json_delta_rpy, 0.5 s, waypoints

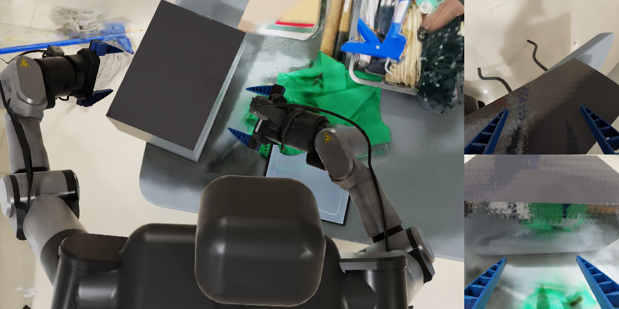R 394 -8 101, 35 77 -54, 93 -37 8, 101. L 477 307 102, 36 -52 -77, 78 -28 56, 101. Camera 47 0 1446, 17 1 -98, 4 -100 0

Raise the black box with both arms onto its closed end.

{"right": {"position": {"x": -3.2, "y": 13.4, "z": -5.9}, "rotation": {"roll": -1.6, "pitch": -0.8, "yaw": 2.5}}, "left": {"position": {"x": 0.2, "y": 0.0, "z": 0.2}, "rotation": {"roll": -0.1, "pitch": 0.1, "yaw": 0.0}}}
